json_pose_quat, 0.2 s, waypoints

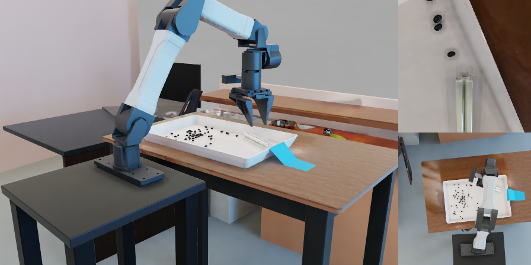R 378 -112 70, 1 -1 -100, 93 -38 1, 44. Camera -488 -714 336, 69 67 -28, 69 -72 0
{"arm": {"position": [0.378, -0.112, 0.070], "rotation": [0.005, 0.829, 0.559, 0.001], "gripper": 0.044}}

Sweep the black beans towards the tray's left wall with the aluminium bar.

{"arm": {"position": [0.378, -0.112, 0.056], "rotation": [0.000, 0.829, 0.560, -0.003], "gripper": 0.045}}
